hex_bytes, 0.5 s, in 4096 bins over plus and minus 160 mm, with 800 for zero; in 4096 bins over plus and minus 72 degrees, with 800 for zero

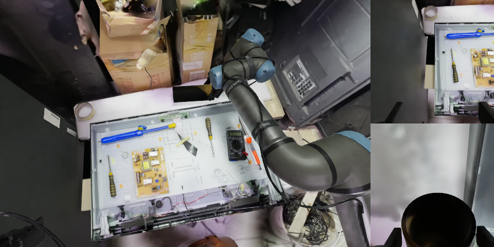R 96 886 556, -49 84 -25, 7 -25 -96, 87. L -332 505 6, -9 89 45, 98 0 18, 87. Camera 921, 0 91 42, 100 0 0

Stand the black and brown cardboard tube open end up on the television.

80F7F1845800800800006800800800800800800015
